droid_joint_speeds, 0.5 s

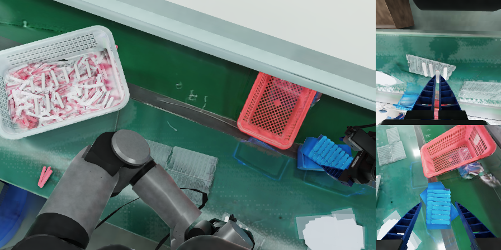R joints -46 -43 19 -54 98 -76 11, 480 -226 96, 16 57 -81, 96 -27 0, 85. L joints -63 18 -93 -112 -148 -86 -28, 213 -45 33, 27 -9 -96, -4 99 -11, 7. Camera 109 32 1129, 28 11 -95, 36 -93 0

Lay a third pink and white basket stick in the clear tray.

[0.00, 0.00, 0.00, 0.00, 0.00, 0.00, 0.00, 0.16, -0.13, -0.02, -0.13, 0.05, 0.05, 0.13, -0.13, 0.98]
